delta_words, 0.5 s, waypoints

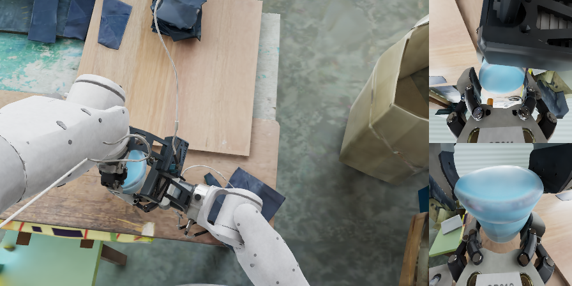R -181 853 243, -93 0 38, 38 1 93, 87. L -168 795 238, 1 100 0, -22 0 -98, 93. Camera 930, 0 94 34, 100 0 0

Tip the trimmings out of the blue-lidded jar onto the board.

R right 0 tipaway 0 close 22 L left 5 up 2 ccw 43 close 22
